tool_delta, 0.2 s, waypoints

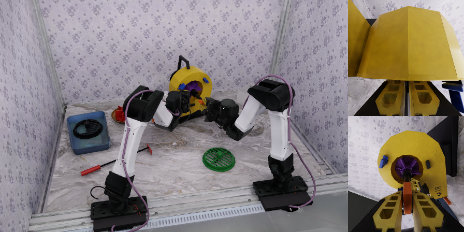R 131 768 1173, -47 -1 88, -34 92 -17, 13. L 61 769 1243, 35 0 94, -1 -100 1, 4. Camera 941, 0 58 81, 100 0 0

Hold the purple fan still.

R499500505500499500487 L500500500500500500496
